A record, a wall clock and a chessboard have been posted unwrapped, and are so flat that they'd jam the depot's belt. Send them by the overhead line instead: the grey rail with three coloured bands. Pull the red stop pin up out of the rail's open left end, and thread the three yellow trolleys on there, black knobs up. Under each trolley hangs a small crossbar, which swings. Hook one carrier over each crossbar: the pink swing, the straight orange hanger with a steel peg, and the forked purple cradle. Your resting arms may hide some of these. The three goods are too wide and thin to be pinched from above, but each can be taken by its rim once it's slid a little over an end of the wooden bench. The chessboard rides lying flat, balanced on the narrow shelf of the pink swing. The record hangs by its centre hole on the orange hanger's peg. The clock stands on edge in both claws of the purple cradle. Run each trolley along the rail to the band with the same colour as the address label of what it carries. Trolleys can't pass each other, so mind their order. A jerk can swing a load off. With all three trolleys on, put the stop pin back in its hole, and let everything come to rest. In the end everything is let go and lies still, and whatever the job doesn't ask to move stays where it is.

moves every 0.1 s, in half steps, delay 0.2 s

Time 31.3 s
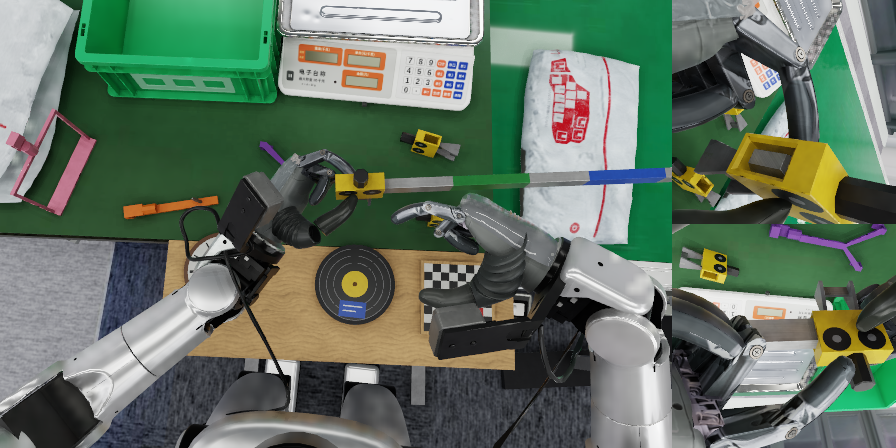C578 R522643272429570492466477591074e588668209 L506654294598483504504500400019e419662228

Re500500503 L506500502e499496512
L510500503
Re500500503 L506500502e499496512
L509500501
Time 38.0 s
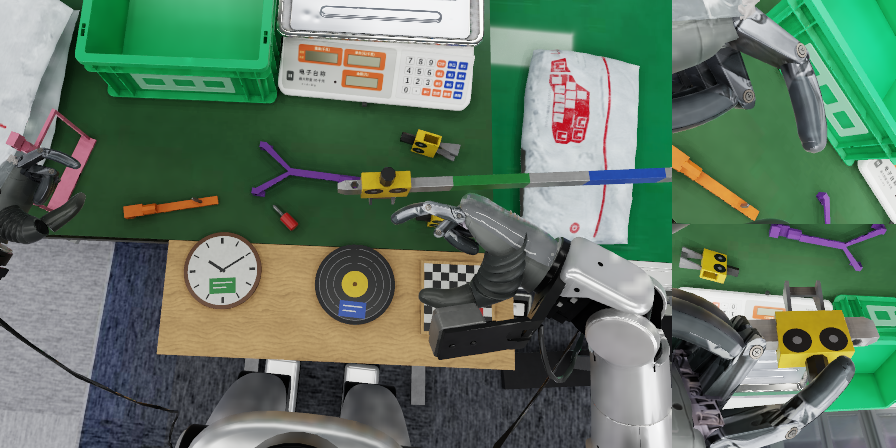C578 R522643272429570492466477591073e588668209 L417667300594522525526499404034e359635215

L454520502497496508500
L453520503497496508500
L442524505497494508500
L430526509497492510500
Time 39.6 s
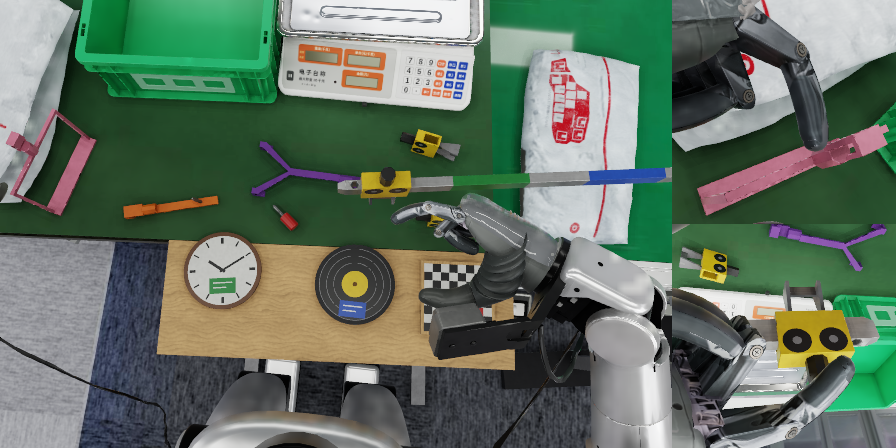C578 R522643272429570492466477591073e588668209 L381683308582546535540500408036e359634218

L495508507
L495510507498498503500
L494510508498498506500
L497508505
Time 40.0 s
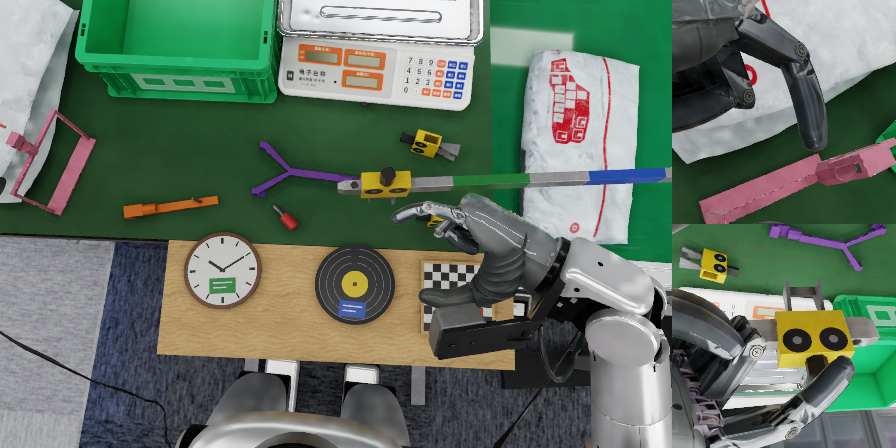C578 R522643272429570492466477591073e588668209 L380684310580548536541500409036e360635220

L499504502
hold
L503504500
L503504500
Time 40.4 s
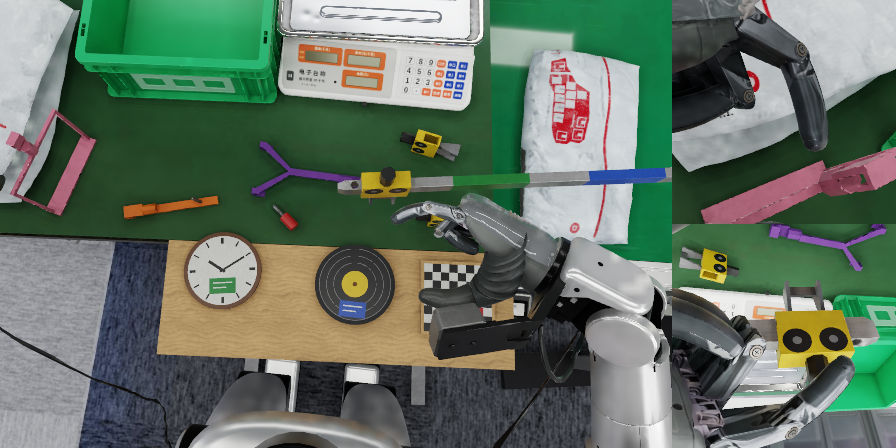C578 R522643272429570492466477591073e588668209 L379685311579550536542500409036e361635221

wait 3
L506512519
L511522533498498499500
L516518539
L518514530
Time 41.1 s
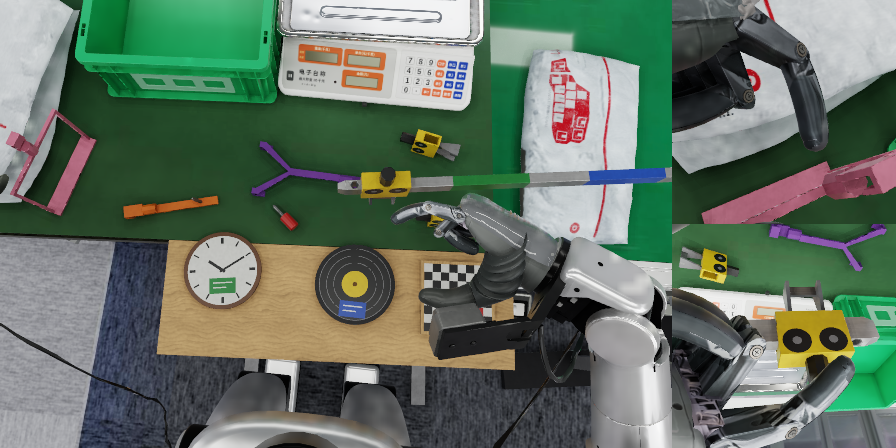C578 R522643272429570492466477591073e588668209 L379687313578551536542500409036e362636223

L519508521501498496500
L517508514
L510508510
L510506507
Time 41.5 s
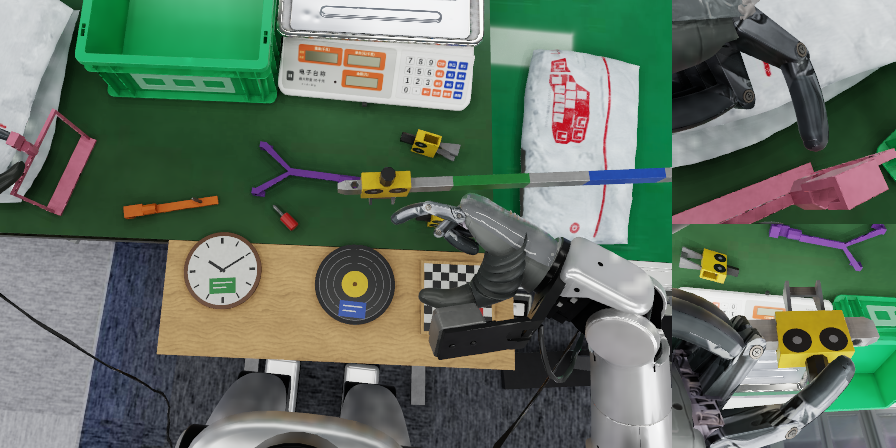C578 R522643272429570492466477591073e588668209 L382690318578550537543499410036e367640228

L511504505
L512504504
L511504505
L509506504
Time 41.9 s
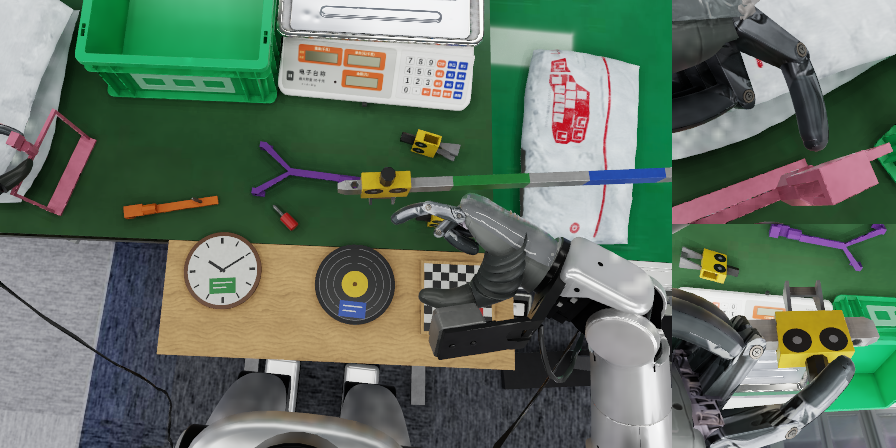C578 R522643272429570492466477591073e588668209 L384692319579549537543498410036e369641230

L507504505
hold
hold
hold
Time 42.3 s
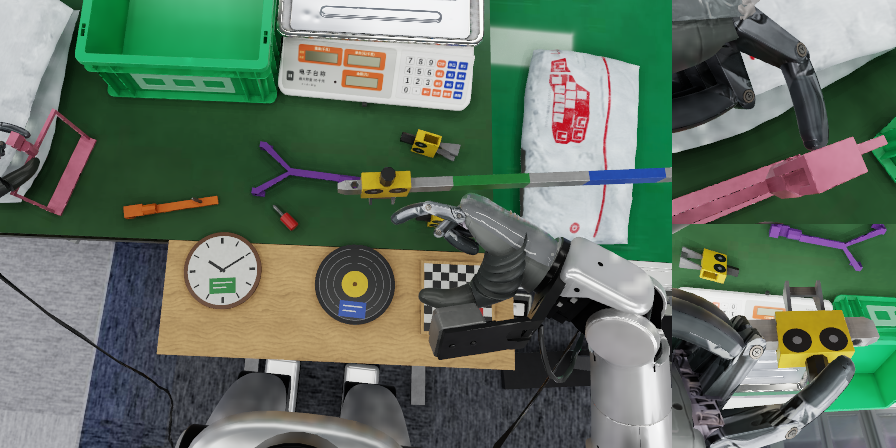C578 R522643272429570492466477591073e588668209 L386693320579549537543498410036e370642230

hold
L498500499502500501462
L501500498502500501462
L501500498500500500489
L501500498498502499488
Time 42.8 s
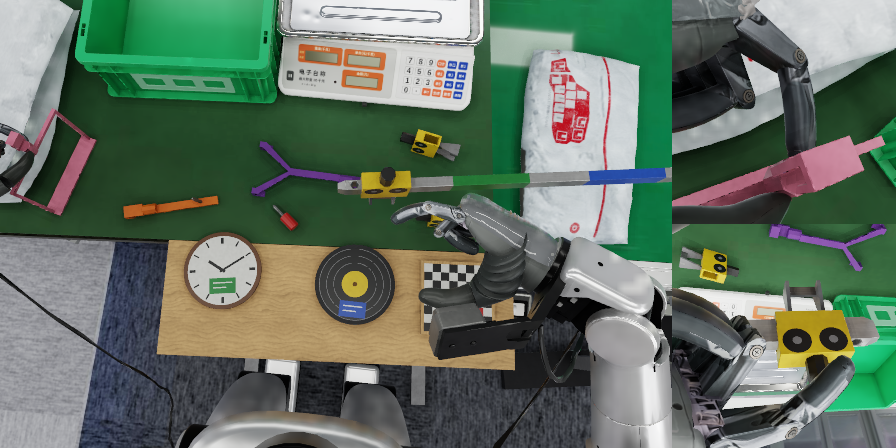C578 R522643272429570492466477591073e588668209 L386693320578549537543499410015e370642231

L498500499500500500488
hold
hold
L506478499
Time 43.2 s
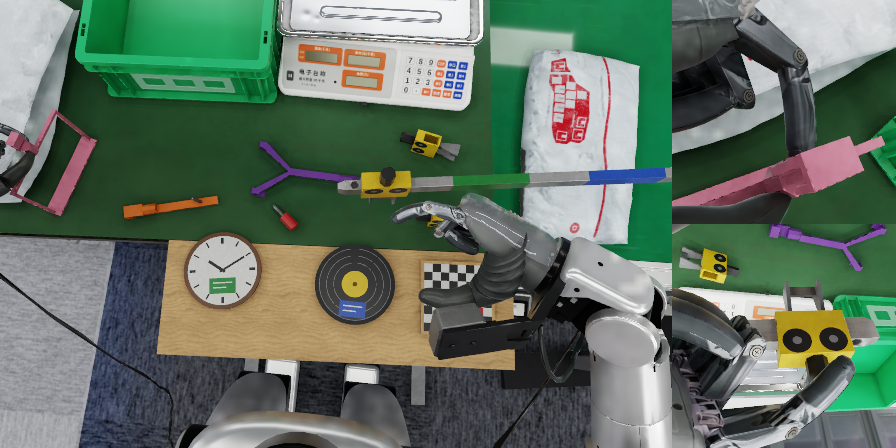C578 R522643272429570492466477591073e588668209 L386693320579549537543499410015e370642230

L511456498
L511442498
L510444497
L504468498
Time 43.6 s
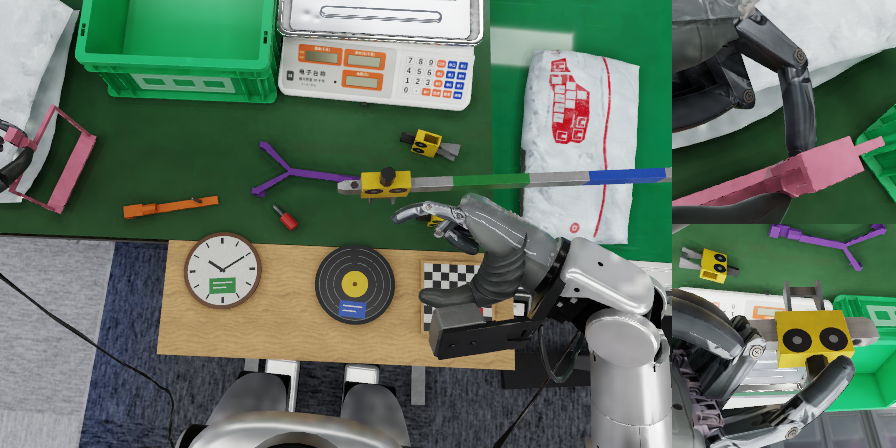C578 R522643272429570492466477591073e588668209 L388687320579549537543499410015e367640228

L497490498
hold
hold
hold
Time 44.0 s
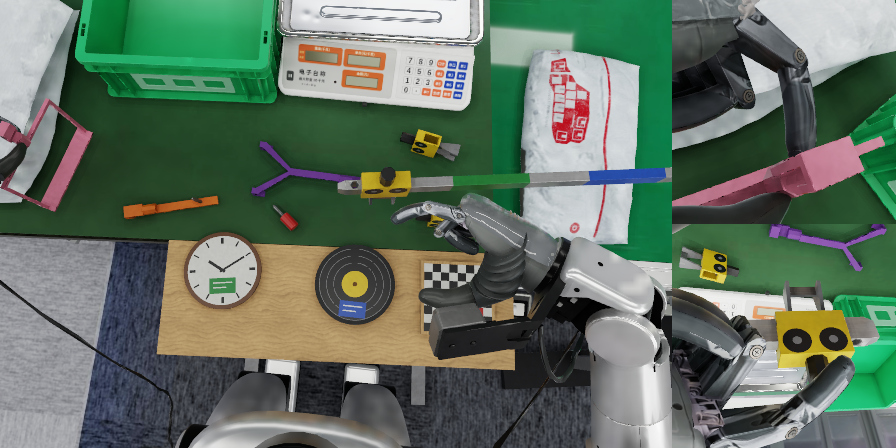C578 R522643272429570492466477591073e588668209 L389682320579549537543499410015e364637225

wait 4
L531496505500510500490
L560492509501520498490
L577486513502524497490
L552488510504516498490
Re513494502 L553490506503516500490
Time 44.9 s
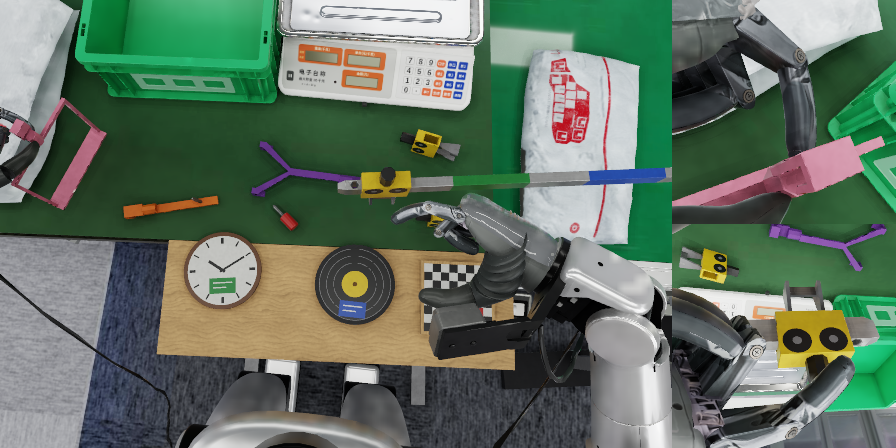C578 R522643272429570492466477591073e588668210 L396681320581549530535499406015e365637227

Re515494503 L566492500501520498490
L579490503501522498490
L555492502503514500490
L554490500503516500490
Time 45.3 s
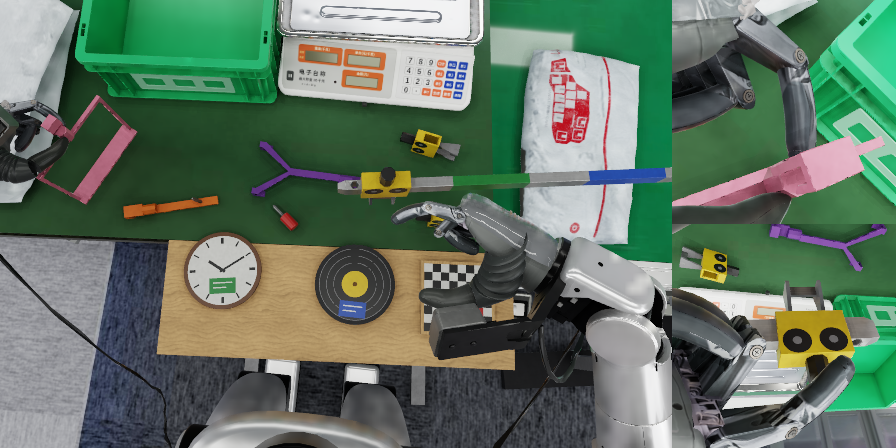C578 R522643272429570492466477591073e589667210 L408679321585549520523500403015e367638231

L567494496500520500490
L578490497501522498490
L554492500501514498490
L556492498503514500490
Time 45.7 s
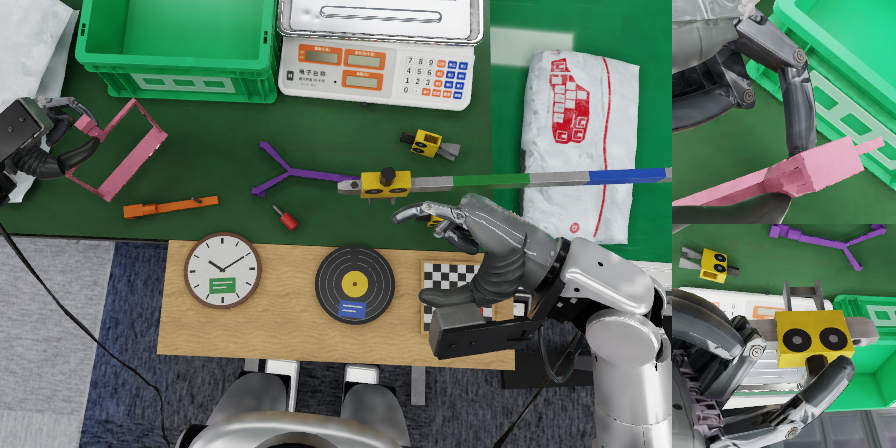C578 R522643272429570492466477591073e589667210 L419678320587549510511500401015e370639235

L568494494502518501490
L581492494501520498490
L556492498501514498490
Re510496503 L555494495501514498490
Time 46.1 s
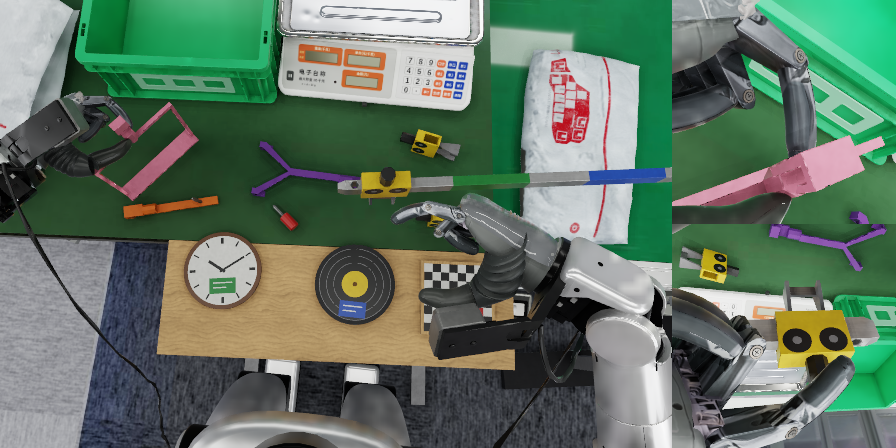C578 R522643272429570492466477591073e590667210 L431677320587549501500501400015e374641238

Re510494503 L565496495500516500490
L579494493500518500490
L554494497501512498490
L554494497501514498490
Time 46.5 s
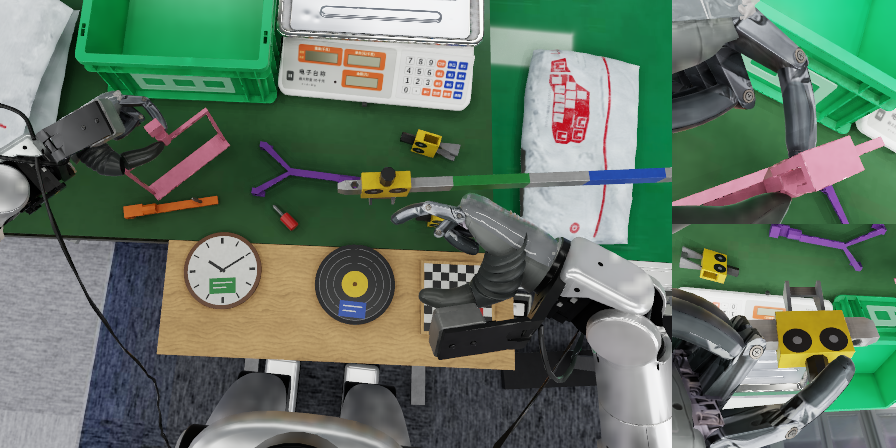C578 R522643272429570492466477591073e591666210 L443676318587549492490501401015e379642242

L566496493502516501490
L582490492501518498490
L555494495500514500490
L555496495500514500490
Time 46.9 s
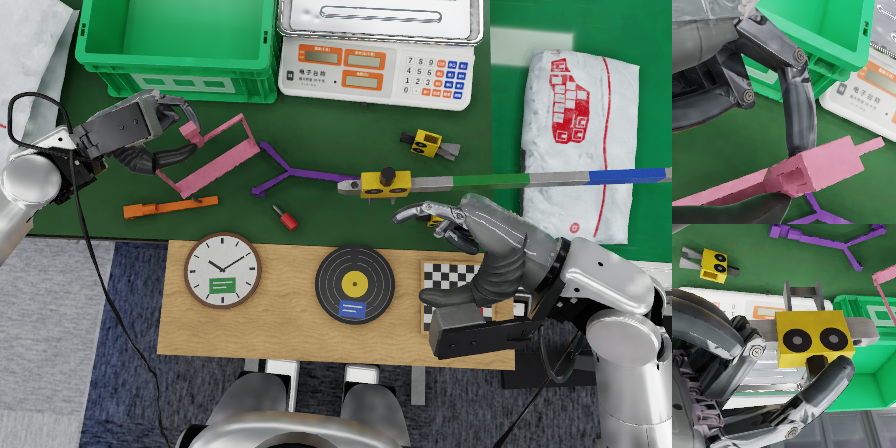C578 R522643272429570492466477591073e591666210 L455676317586549484480502402015e385643247

L565496492500516500490
L580492488501518498490
L555490495501512498490
L556492494501514498490
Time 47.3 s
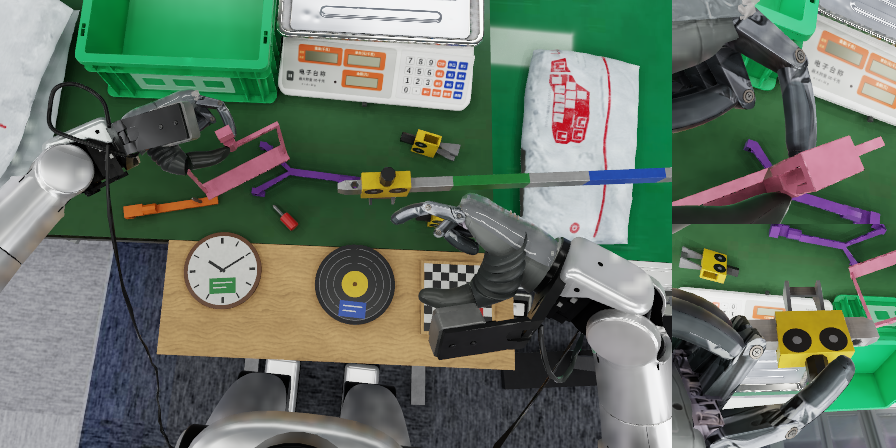C578 R522643272429570492466477591073e591666210 L467676315583550475470501404015e392643251

L566494490500516500490
L582490485501518498490
L557490489501514498490
R507516497506502502500 L555492488500514500490
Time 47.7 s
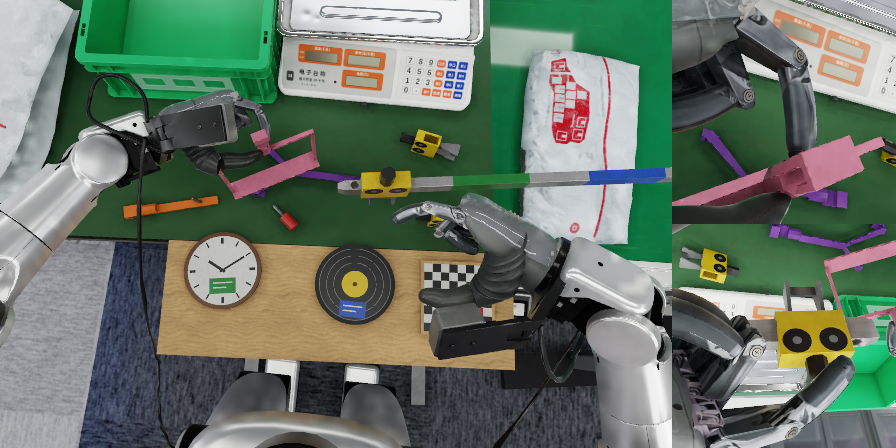C578 R522643272429570492466477591073e591666209 L479675314580550467462501408015e400642255

R516530494512506504500 L564494487502516501490
R521542491510508503500 L580488481501520498490
R514532490506506502500 L557490486501514498490
R513532492507506500500 L556490484500514500490
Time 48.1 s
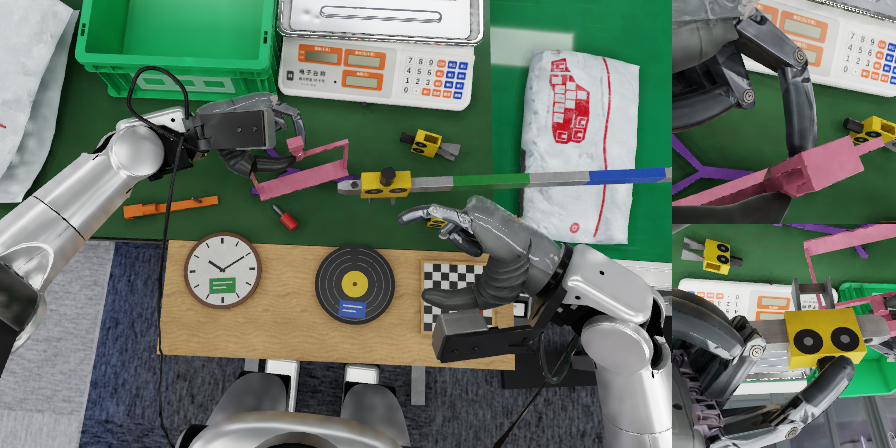C578 R524645272428569499469470590073e593666205 L490674311576550459452501412015e409641259

R517534493512508501500 L562492478499518502490
R519538491510508503500 L570486474500518500490
R514530490508506503500 L556486481501514498490
R513526492506504502500 L543492481500512500490
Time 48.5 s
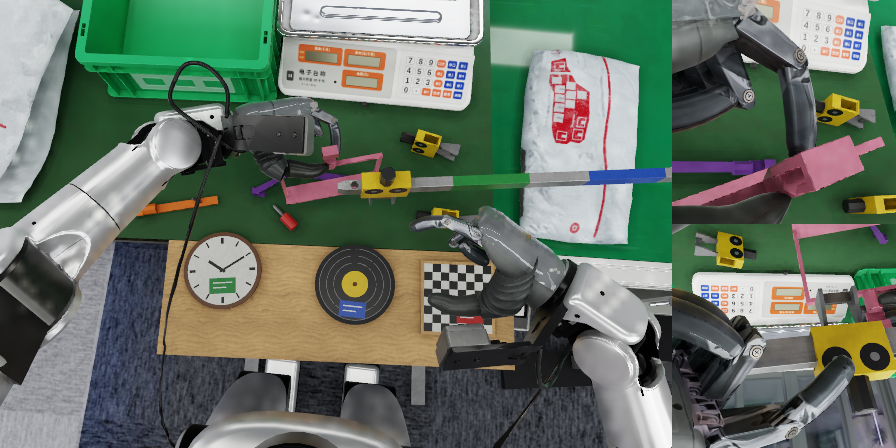C578 R527651271427568508475462589073e595667197 L501673308571550451444500417015e419638262

R513524495506504502500 L536492481500510500490
R511522495506506502500 L533492482500510500490
R508518496504504501500 L525494486500508500490
R506514495503502502500e519490491 L523494489500508500490
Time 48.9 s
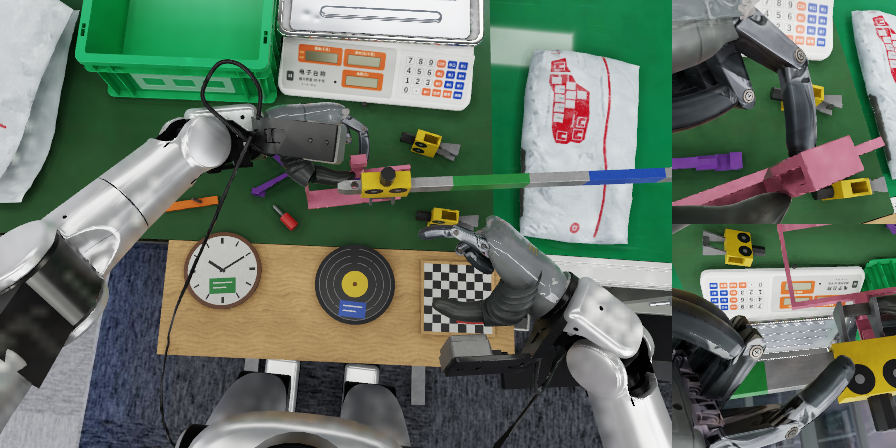C578 R530656270426566515479456587073e596666191 L509672304568550446438500422015e427635263

R507510497504502501500e521488495 L517496490500506500490
R507512497 L516494492
R504510498503502500500 L513496492500504500490
R502510497 L514496490500506500490
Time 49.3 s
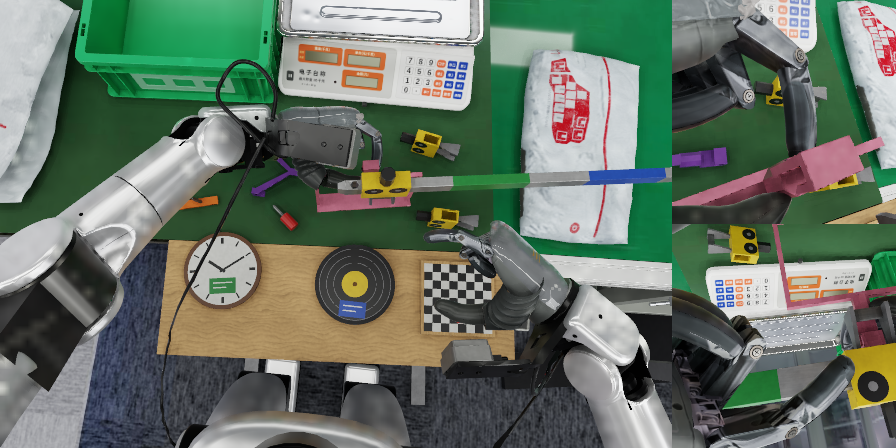C578 R531658270426565519481453586073e598665189 L513671303566550444435500424015e432633263

R503510495502502501500e513492495 L514496490500506500490
R502506497e517490500 L512496494
R501506498 L505498496
L502498497
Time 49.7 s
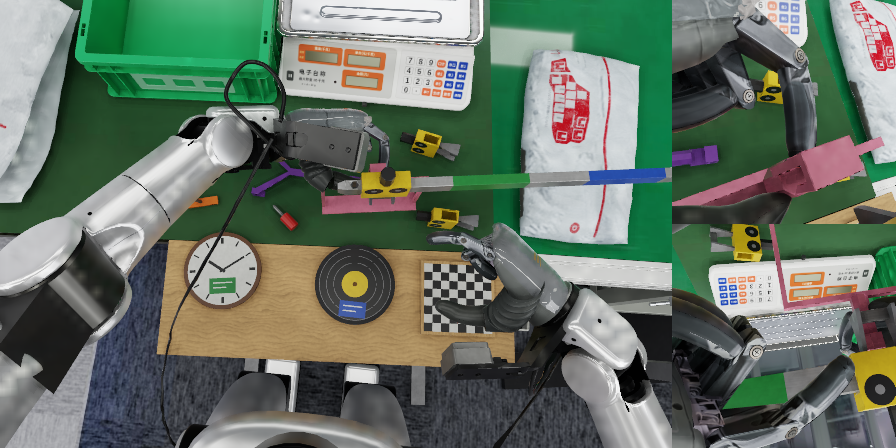C578 R532660269426564521483452586073e599665188 L515671301565550442433500425015e434633263

hold
hold
hold
L502500494
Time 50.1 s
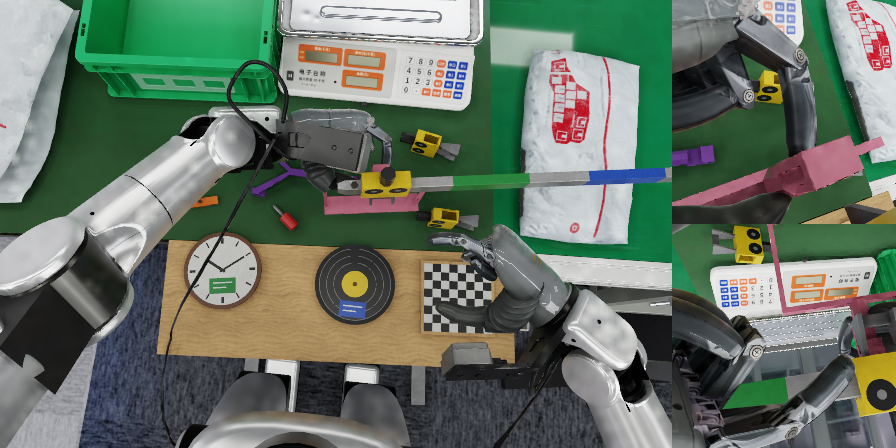C578 R532660269426564521482452586073e600664189 L515670301564550442433500426015e434632263

L503500490
L501500488
L500500490
L499498494
L500500493
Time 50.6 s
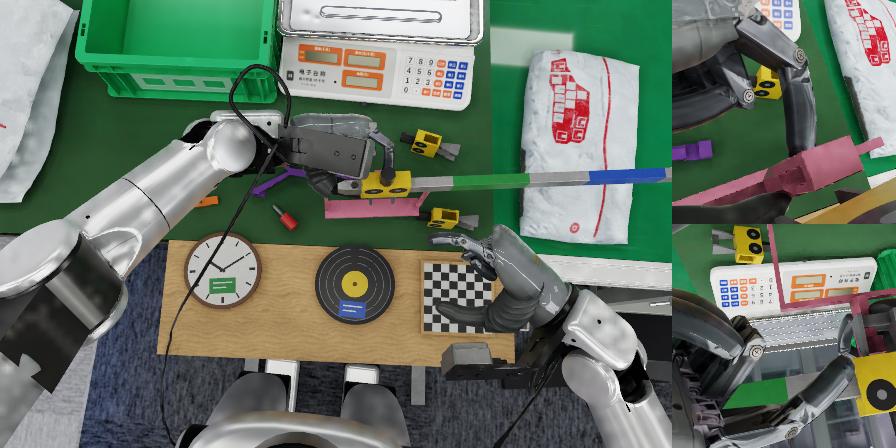C578 R532660269426564521482452586073e600664189 L516670299564550442432500426015e432634263

L500500490
L501500488
L500500490501500498490
L500498493
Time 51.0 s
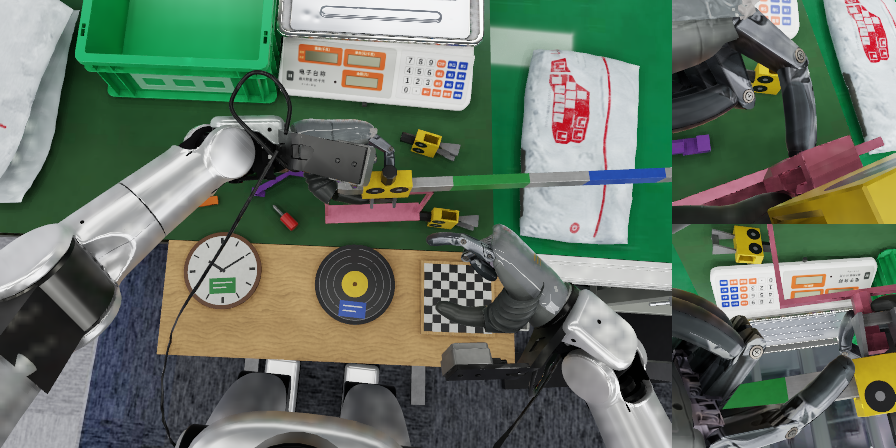C578 R532660269426564521482452586073e600664189 L516670297564550442432500426015e430636262

L500500493
L500500490
L501500488
L499502492
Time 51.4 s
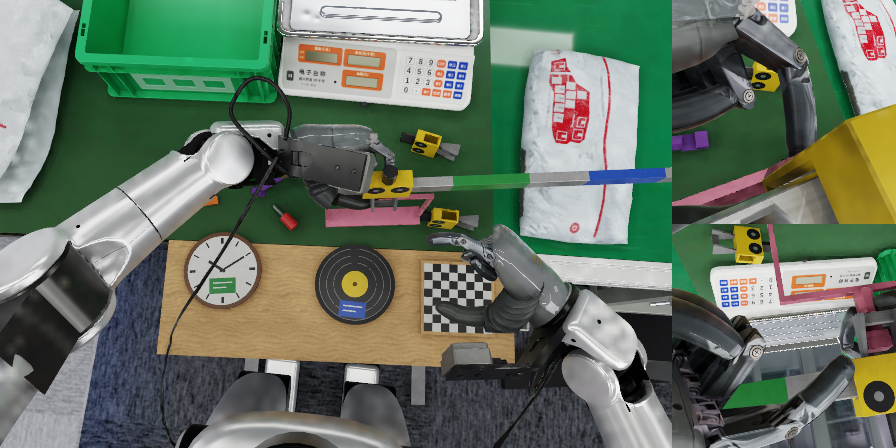C578 R532660269426564521482452586073e600664189 L516670295564551442432500427015e428637261

L500506497
L500510500
L502512501
L503508500
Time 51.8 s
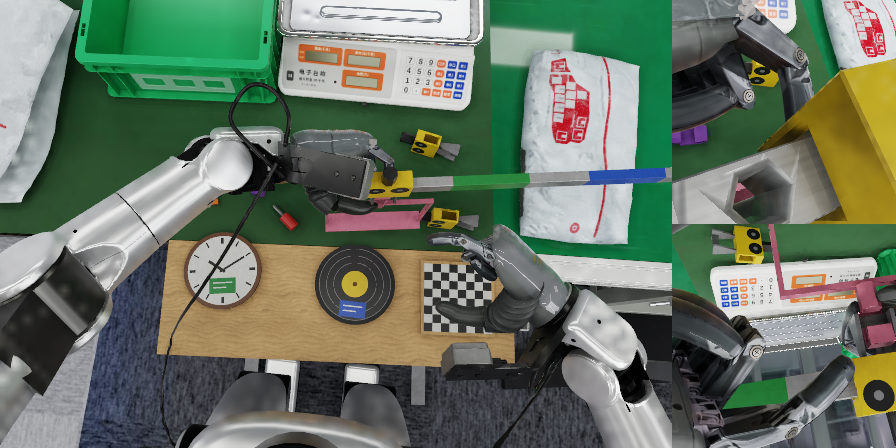C578 R532660269426564521482452586073e600664189 L516671294564551442432500426015e427638261

L503508500
L503508500
L503506500
L503506500
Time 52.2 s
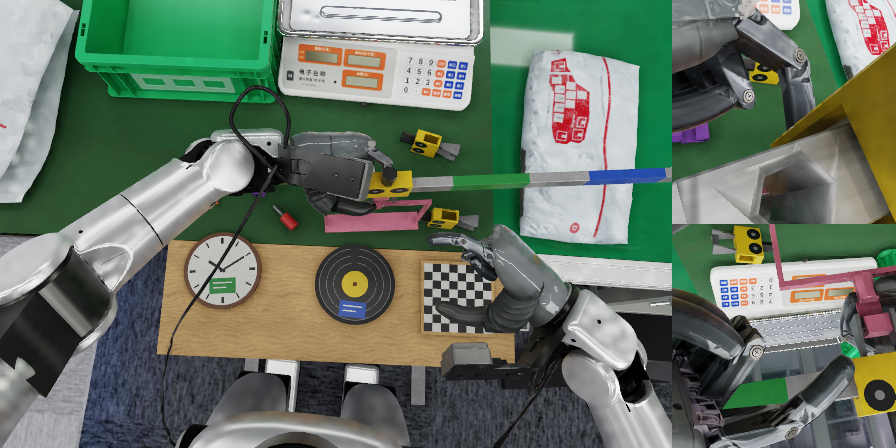C578 R532660269426564521482452586073e600664189 L515673294564550442433500426015e428638260

L503510500
L501508498
L500500500500500500490
hold
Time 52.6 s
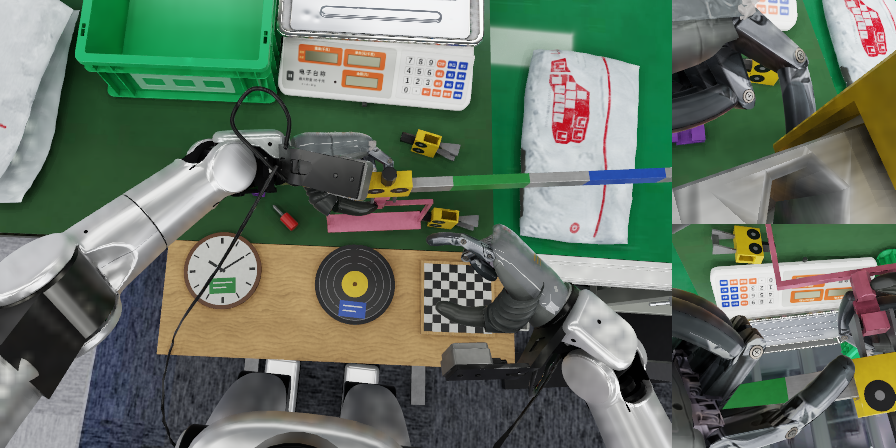C578 R532660269426564521482452586073e600664189 L516674294565549442432501426015e430638260

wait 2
L500500500500500500522
L500500500500500500522
L500500500500500500516
L500500500500500500505
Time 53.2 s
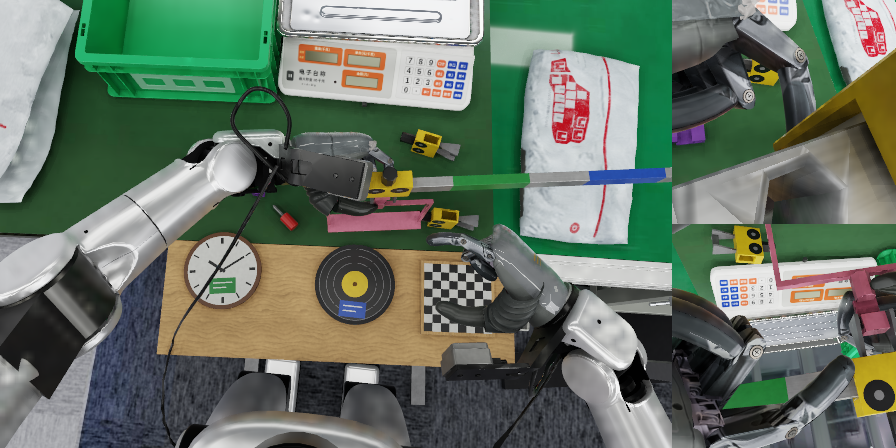C578 R532660269426564521482452586073e600664189 L516674294565549442432501426022e430638260

hold
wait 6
R503526492491506489500 L482498514
R503550485482512477500 L463494528
R502556480480510476500 L442486530
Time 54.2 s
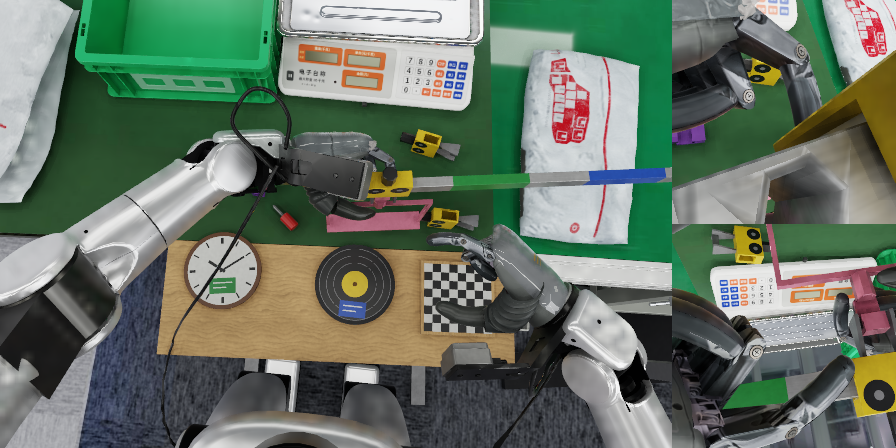C578 R532661269427566521483453587073e600664188 L516674295564549442432501426030e429638261

R501548481482508480500 L433482521
R503538485486508482500 L437484516
R503544482485510480493 L464496509
R504556481480512476493 L488500503
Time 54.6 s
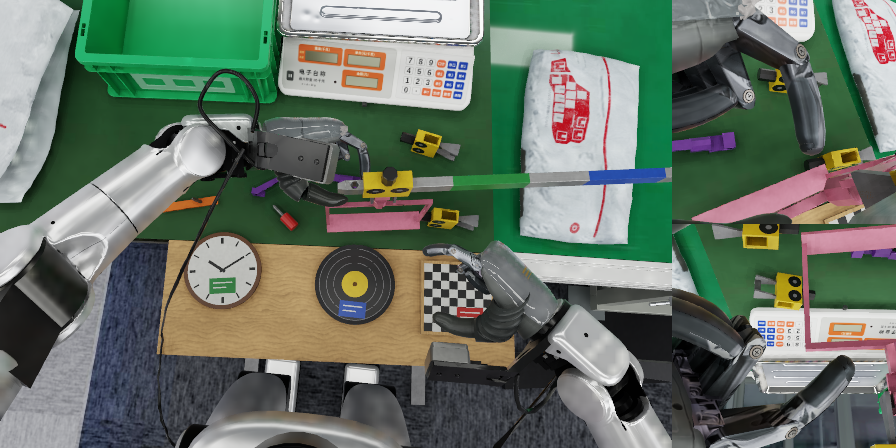C578 R533671267440578517483467593073e601663185 L505671299564549441432502427030e422637262

R501560478477512474495
R500558480479512475500
R500556480480512476500
R500556480479512475500
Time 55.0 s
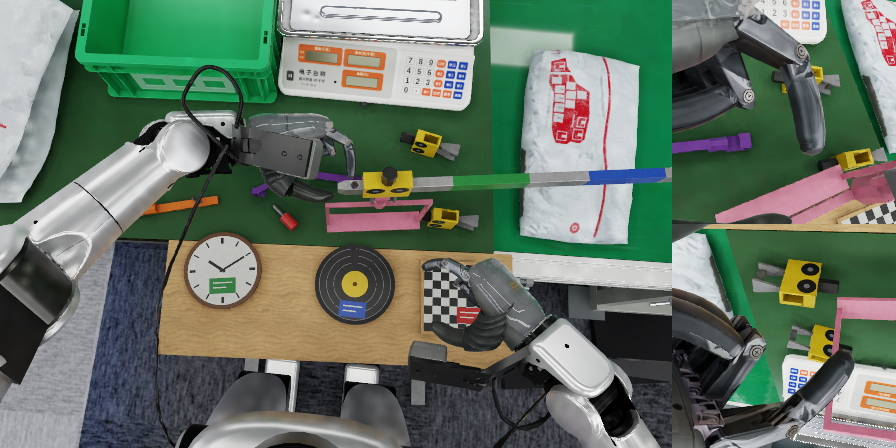C578 R534683263457590510488484598066e600663182 L502671300565550442433501426030e418637262

R500556480479512475494
R498556482480512476494
R499552484481512479500
R498544486484510481500
